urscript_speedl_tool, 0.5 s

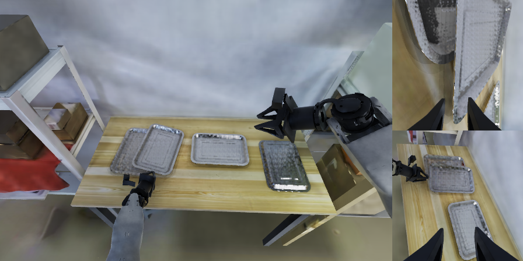R 185 402 388, -69 57 44, 34 -28 90, 33. L -207 832 450, 12 51 85, 23 -85 47, 23. Base. Camera 880, 0 75 66, 100 0 0

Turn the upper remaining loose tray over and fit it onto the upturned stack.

speedl(in_tool([0.000, 0.000, 0.000, 0.00, 0.00, 0.00]), a=5) # right
rq_move(159) # right
speedl(in_tool([-0.002, 0.002, 0.062, -0.01, -0.03, -0.02]), a=5) # left
rq_move(187) # left
set_base([0.000, 0.000, 0.000])
